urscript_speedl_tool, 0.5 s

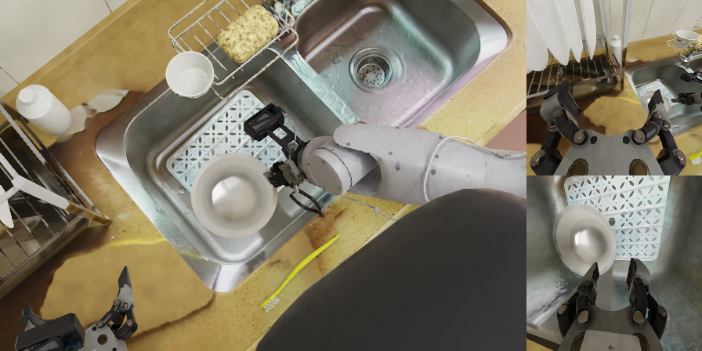R 29 1081 246, -41 90 14, 73 23 64, 52. L -249 794 18, -38 27 88, 92 1 40, 121. Camera 1175, 0 98 21, 100 0 0

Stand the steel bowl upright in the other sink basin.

speedl(in_tool([0.007, 0.002, 0.036, 0.02, -0.04, 0.02]), a=5) # right
rq_move(147) # right
speedl(in_tool([0.000, 0.000, 0.000, 0.00, 0.00, 0.00]), a=5) # left
rq_move(0) # left
